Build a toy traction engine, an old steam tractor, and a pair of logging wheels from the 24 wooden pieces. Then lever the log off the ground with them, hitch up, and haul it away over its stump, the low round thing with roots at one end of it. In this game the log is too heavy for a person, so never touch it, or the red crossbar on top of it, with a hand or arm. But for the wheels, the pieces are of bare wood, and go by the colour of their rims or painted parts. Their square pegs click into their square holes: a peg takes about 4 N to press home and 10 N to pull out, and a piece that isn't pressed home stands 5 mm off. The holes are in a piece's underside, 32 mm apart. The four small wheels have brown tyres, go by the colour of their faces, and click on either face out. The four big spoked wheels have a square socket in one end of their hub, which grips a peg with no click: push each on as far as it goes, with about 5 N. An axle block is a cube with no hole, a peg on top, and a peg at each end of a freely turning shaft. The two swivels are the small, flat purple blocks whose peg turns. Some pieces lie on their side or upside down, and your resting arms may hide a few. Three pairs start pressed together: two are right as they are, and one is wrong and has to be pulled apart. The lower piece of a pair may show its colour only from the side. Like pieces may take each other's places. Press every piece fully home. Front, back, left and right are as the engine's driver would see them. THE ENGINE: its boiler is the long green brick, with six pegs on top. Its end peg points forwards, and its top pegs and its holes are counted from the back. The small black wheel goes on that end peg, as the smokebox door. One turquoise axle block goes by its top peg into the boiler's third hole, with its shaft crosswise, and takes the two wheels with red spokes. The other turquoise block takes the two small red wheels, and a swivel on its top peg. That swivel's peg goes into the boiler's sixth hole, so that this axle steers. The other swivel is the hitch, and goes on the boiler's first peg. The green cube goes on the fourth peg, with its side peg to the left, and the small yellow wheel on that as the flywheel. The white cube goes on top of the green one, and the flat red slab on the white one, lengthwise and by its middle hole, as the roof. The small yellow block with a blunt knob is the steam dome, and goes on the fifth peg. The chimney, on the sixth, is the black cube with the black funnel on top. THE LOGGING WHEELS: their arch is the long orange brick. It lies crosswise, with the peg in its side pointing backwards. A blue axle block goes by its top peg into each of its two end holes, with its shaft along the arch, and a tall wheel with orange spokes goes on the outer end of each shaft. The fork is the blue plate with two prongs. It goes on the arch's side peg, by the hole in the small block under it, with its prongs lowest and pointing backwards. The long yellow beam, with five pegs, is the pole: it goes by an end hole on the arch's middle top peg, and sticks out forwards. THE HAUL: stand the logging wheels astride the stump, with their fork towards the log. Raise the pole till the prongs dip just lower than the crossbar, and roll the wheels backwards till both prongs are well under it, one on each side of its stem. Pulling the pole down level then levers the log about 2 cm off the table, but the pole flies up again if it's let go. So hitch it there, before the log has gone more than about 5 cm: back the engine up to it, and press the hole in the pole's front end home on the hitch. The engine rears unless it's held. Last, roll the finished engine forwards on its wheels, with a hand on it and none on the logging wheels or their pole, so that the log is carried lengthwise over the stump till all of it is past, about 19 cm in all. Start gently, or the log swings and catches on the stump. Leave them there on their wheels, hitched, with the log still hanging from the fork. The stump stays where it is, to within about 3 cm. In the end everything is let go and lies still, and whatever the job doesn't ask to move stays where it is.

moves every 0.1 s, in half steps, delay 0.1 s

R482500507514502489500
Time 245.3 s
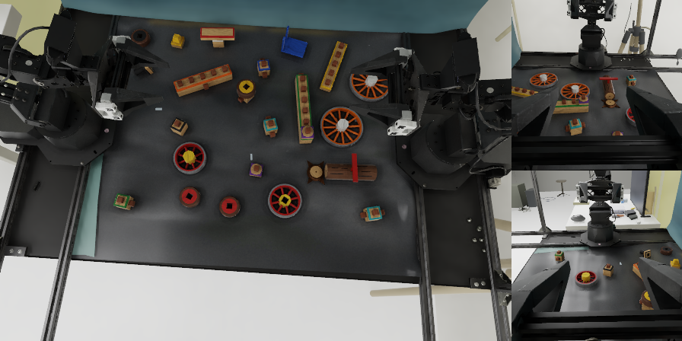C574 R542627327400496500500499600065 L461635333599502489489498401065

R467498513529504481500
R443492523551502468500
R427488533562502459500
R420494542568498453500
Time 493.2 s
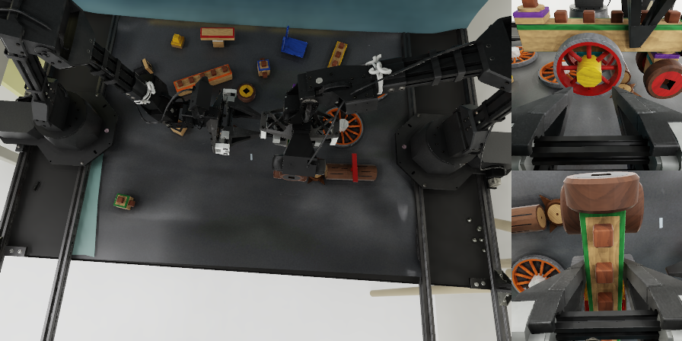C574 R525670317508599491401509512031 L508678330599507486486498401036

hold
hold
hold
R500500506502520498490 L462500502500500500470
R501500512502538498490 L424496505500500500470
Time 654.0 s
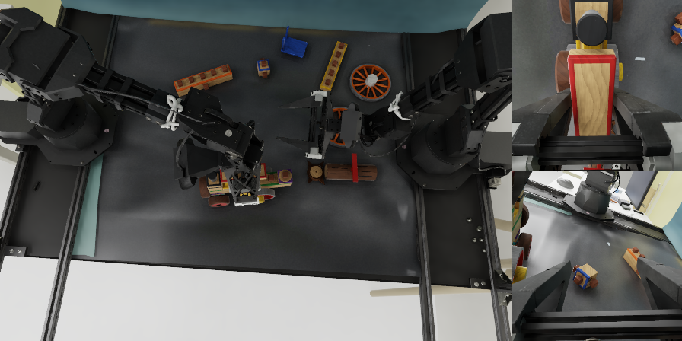C574 R513669330400500500500463593063 L500670297500600507491493599030

L492534504504502506490
L490540504504502508490
L488542503504504508490
L486546503504504510490
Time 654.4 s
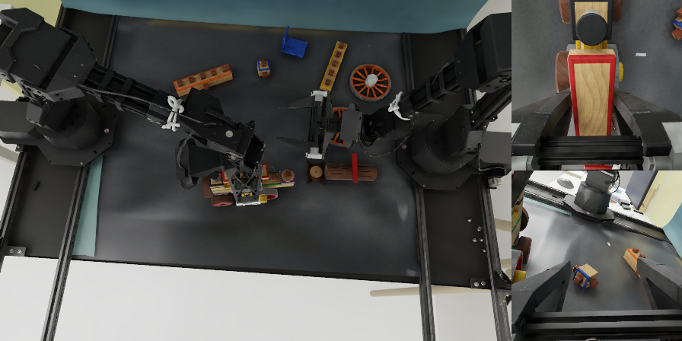C574 R513669330400500500500463593063 L502670298502600507491493599030

L486538499504504508490
L488528499502504506490
L488528499502502508490
L488528497502502508490
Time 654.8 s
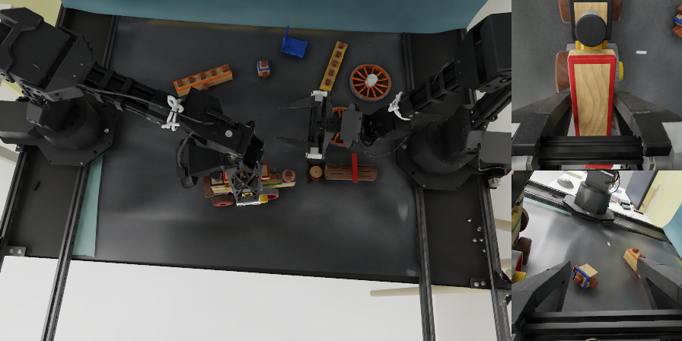C574 R513669330400500500500463593063 L502670298503600507492493599030

L486518499504502508490
L486510501504502508490
L488500499502502508490
L490490496502502506490
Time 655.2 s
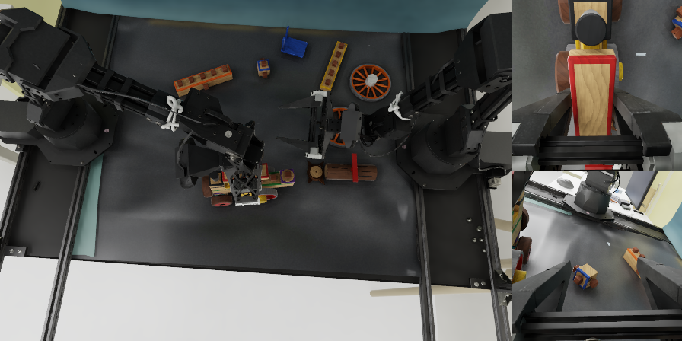C574 R513669330400500500500463593063 L501670298501600508492492599030

L496492496
L498498496
L498504496
L496504494
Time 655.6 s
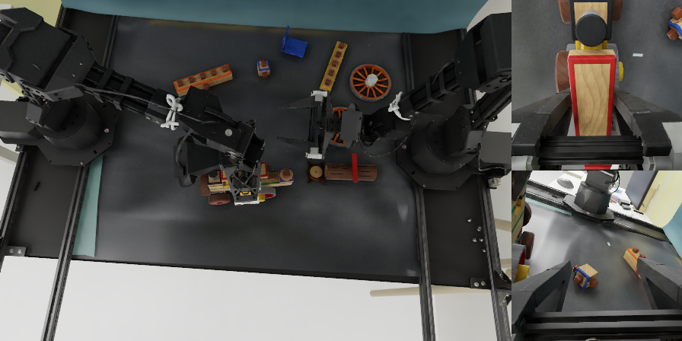C574 R513669330400500500500463593063 L501668298500600508492492599030

L496506496
L496506496
L496506496
L496504496
L498504498
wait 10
L500488500
L500476500
L502476500
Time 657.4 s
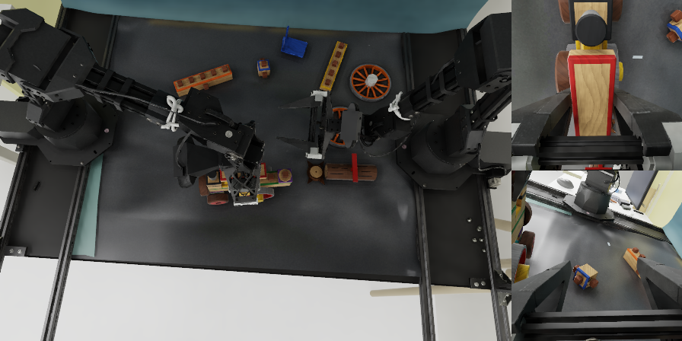C574 R513669330400500500500463593063 L500668298498600509493491599030

L506480498
L504470496
L502456498496500492490
L502450496496502490490
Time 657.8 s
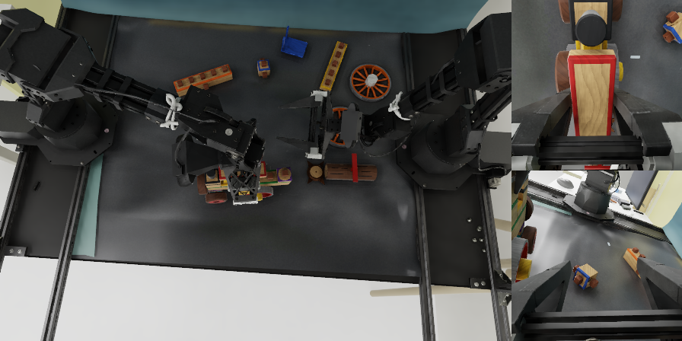C574 R513669330400500500500463593063 L500666298498600509493491599030

L500444496495502488490
L502452496496500490490
L502462498496500492490
L504470496496500492490
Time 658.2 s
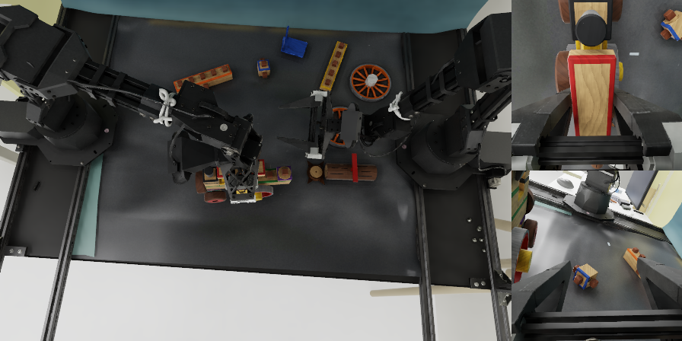C574 R513669330400500500500463593063 L499663298499600509494491599030

L504470500496500492490
L504472498498500494490
L504474498498500492490
L504478498498498494490
L504486500
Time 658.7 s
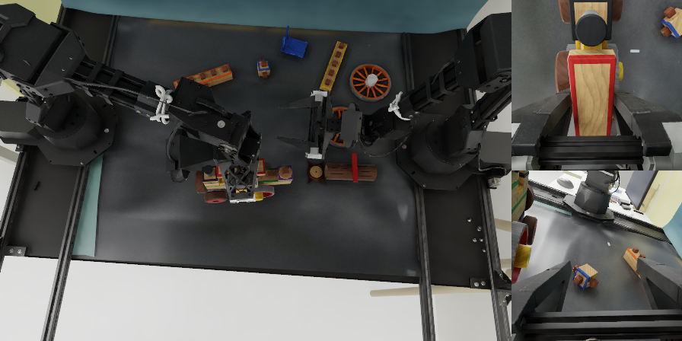C574 R513669330400500500500463593063 L499660297502600507494493600030

L502496500
hold
hold
hold
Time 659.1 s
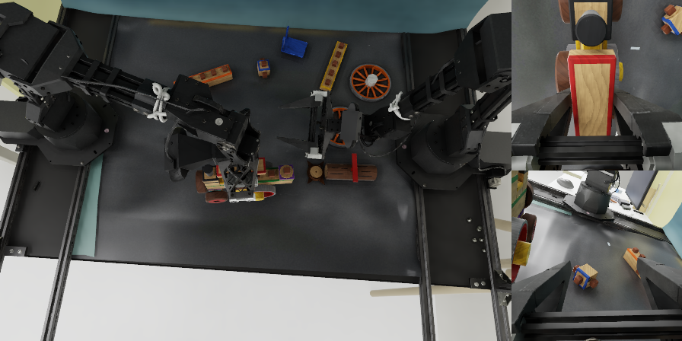C574 R513669330400500500500463593063 L500659297502600507493493600030

hold
L494476502
L486452505500502500490
L447442516500504500490
L411446524500508500490
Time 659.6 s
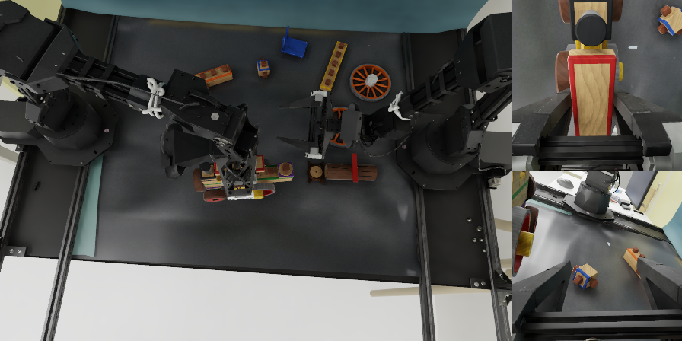C574 R513669330400500500500463593063 L497652298503600507493494600030

L377474533500510500490
L364506538500512504490
L364536538500512504490
L368558540502510506490
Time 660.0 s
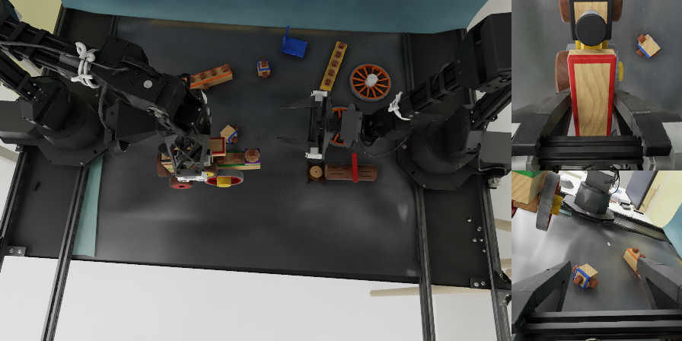C574 R513669330400500500500463593063 L475647305505600505499495600030

L393578533502508506490
L417592526502508506490
L453592514502506506490
L476586507502504508490
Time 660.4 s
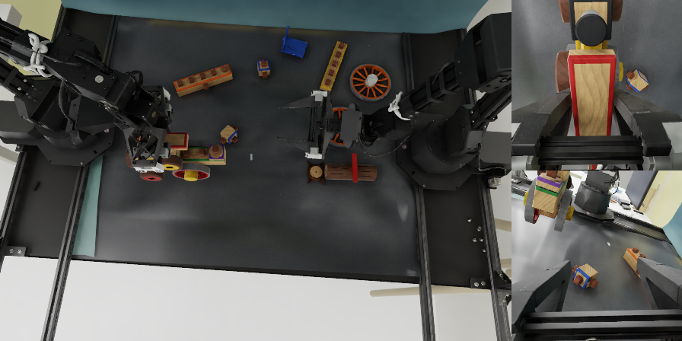C574 R513669330400500500500463593063 L460658309507600505502495600030

L490562502502502508490
L492540502502502508490
L494532500504502510490
L494530502504502510490
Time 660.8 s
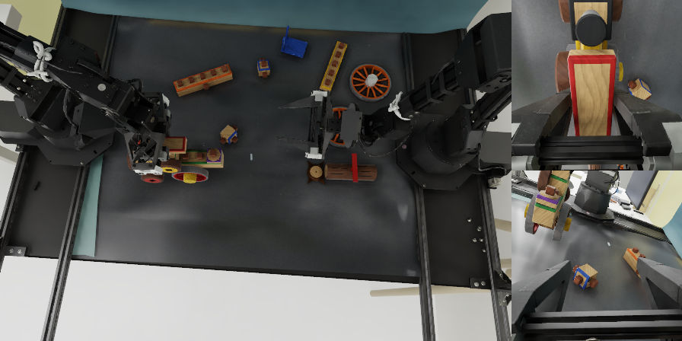C574 R513669330400500500500463593063 L459662309507600504503496600030

L494528502504502510490
L494528502504502510490
L494522502504502508490
L496512502
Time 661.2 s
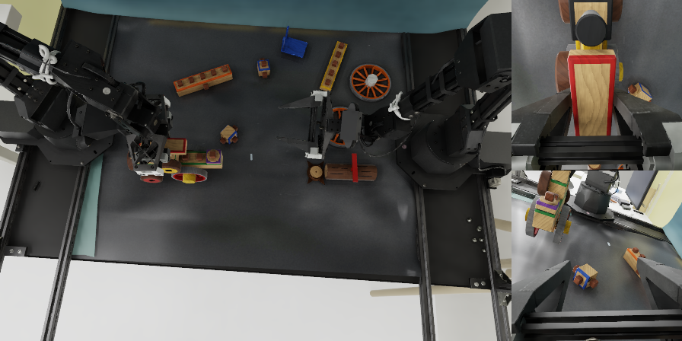C574 R513669330400500500500463593063 L459665309504600505503494600030

L498506500
hold
hold
hold
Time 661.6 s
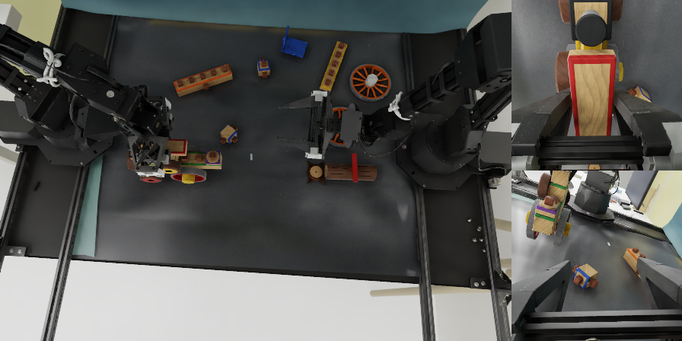C574 R513669330400500500500463593063 L459666309503600506503494600030

hold
L500514502
L498528502
L500528502
L502522502
L502510500
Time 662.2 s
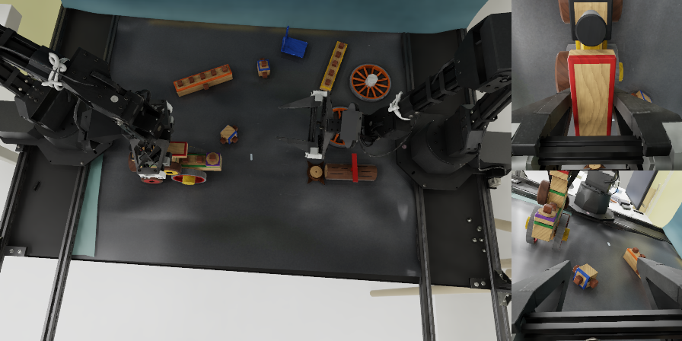C574 R513669330400500500500463593063 L458670309503600506504494600030

L502502498
L502498498498498500514
L500500500500498500514
L502500500500498500512
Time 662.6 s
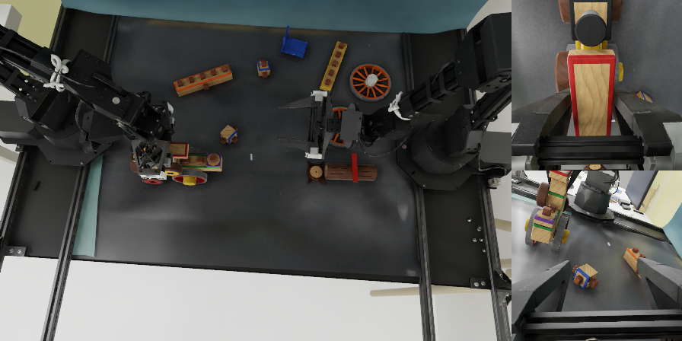C574 R513669330400500500500463593063 L459670309503600506504494600041

hold
hold
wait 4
L500464500
L498430500
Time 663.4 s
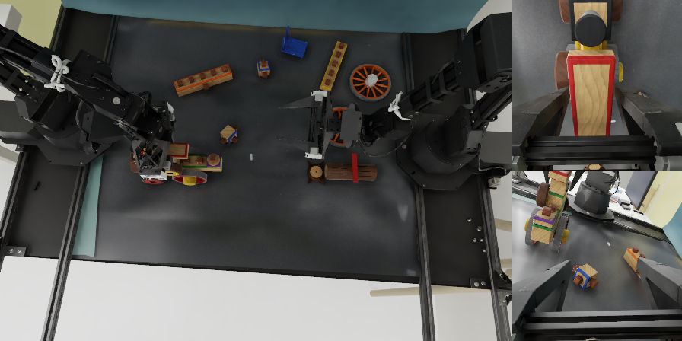C574 R513669330400500500500463593063 L459669309503600506503494600043

L496412500
L496410500
L496440500
L496470500
